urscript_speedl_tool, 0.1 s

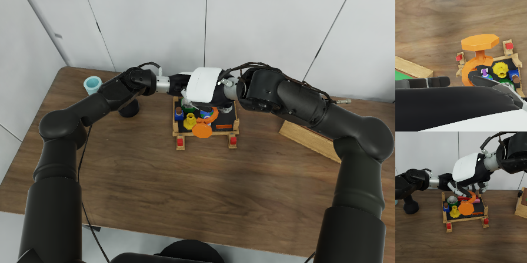R 48 596 394, 27 96 -3, -93 27 27, 33, tips -57 126 170, -53 177 166, -39 119 98, -57 126 97, -77 128 95. L 48 639 429, 57 1 -82, 82 2 57, 11, tips 53 139 168, 50 171 161, 41 124 102, 57 127 101, 77 129 98. Camera 846, 0 88 48, 100 0 0

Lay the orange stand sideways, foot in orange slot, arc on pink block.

speedl(in_tool([0.005, -0.001, -0.006, 0.05, 0.05, -0.03]), a=5) # right
rq_move(177) # right
set_thumb([0.000, 0.000, 0.000]) # right
set_index([0.000, 0.000, 0.000]) # right
set_middle([0.000, 0.000, 0.000]) # right
set_ring([0.000, 0.000, 0.000]) # right
set_little([0.000, 0.000, 0.000]) # right
speedl(in_tool([0.000, 0.000, 0.000, 0.00, 0.00, 0.00]), a=5) # left
rq_move(255) # left
set_thumb([0.000, 0.000, 0.000]) # left
set_index([0.000, 0.000, 0.000]) # left
set_middle([0.000, 0.000, 0.000]) # left
set_ring([0.000, 0.000, 0.000]) # left
set_little([0.000, 0.000, 0.000]) # left
